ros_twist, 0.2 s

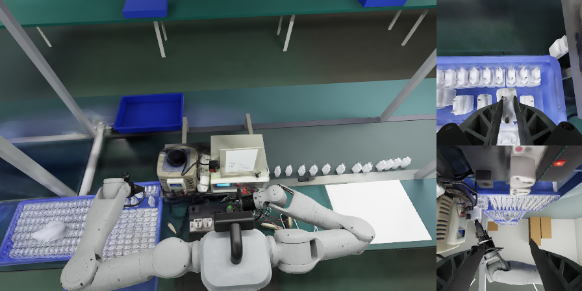R 226 28 265, 0 93 -38, -100 0 0, 55. L 386 464 187, 42 -1 -91, 0 -100 1, 15. Camera -143 47 1303, 57 -2 -82, -6 -100 -2

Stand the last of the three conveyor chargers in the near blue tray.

right_twist: {linear: {x: 0.000, y: 0.000, z: 0.000}, angular: {x: 0.00, y: 0.00, z: 0.00}}
right_gripper: {position: 0.055}
left_twist: {linear: {x: -0.014, y: 0.002, z: -0.014}, angular: {x: -0.01, y: 0.04, z: -0.02}}
left_gripper: {position: 0.000}
